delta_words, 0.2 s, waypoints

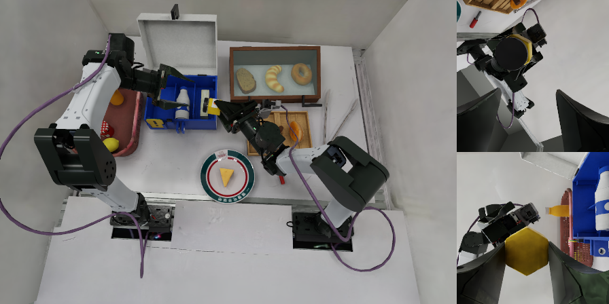R -14 637 358, -57 -5 82, -7 100 1, 48. L -115 585 376, 83 54 12, 24 -55 80, 64. Camera 839, 1 95 31, 100 -2 0

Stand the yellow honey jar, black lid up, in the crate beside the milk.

R left 1 up 33 away 1 tipaway 4 tipleft 4 close 43 L right 1 up 1 tipright 1 open 1
